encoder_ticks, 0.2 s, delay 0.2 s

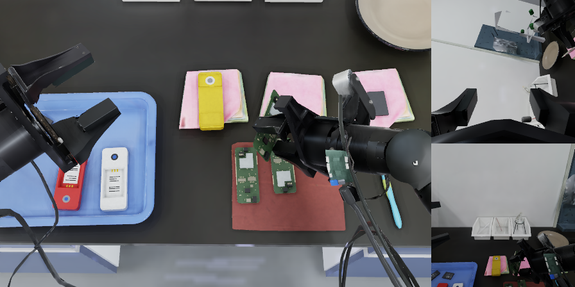R joints 21 72 -55 43 45 32, 266 -80 234, 38 65 -65, 36 55 76, 41. L joints 4 54 -55 -84 55 -22, 245 131 422, 64 -77 -2, -18 -12 -98, 71. Camera 5 -2 854, 38 1 -93, 0 -100 -1
2291,2864,1426,2536,2555,2409,41,2094,2659,1425,1090,2668,1797,71

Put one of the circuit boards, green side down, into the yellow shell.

2286,2834,1368,2721,2605,2376,0,2027,2710,1390,1087,2670,1802,72
